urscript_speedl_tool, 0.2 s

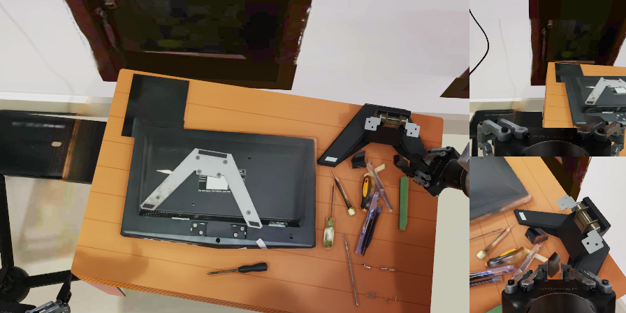R 327 1090 321, -43 81 39, 57 -9 82, 20. L -312 947 103, 13 59 80, 99 -4 -13, 103. Camera 1135, 0 96 29, 100 0 0

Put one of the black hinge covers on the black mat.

speedl(in_tool([0.001, -0.001, 0.001, 0.00, 0.00, 0.00]), a=5) # right
rq_move(221) # right
speedl(in_tool([0.000, 0.000, 0.000, 0.00, 0.00, 0.00]), a=5) # left
rq_move(0) # left
